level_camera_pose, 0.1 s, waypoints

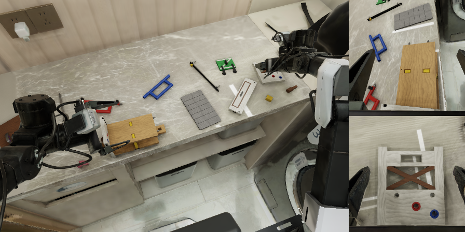R 363 637 616, -12 72 69, 99 0 17, 100. L -141 497 282, 80 36 47, 35 35 -87, 100. Camera 675, 0 85 52, 100 0 0
R591659404488572569599500517100 L465624321580536547535535413100

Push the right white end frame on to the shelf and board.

R591659404489571569599500517101 L468624322581534547528548417101
